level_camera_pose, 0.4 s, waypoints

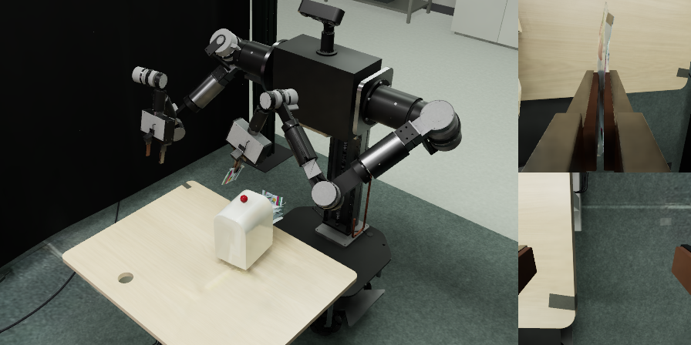R -392 1172 1823, -15 97 -21, -74 3 67, 74. L -79 1084 1608, -36 93 10, -73 -34 60, 2. Camera 1321, 0 56 83, 100 0 0
R402793706485597479426503567074 L480771652464593510427466560002

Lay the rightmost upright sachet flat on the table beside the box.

L458780656458589519428455553000
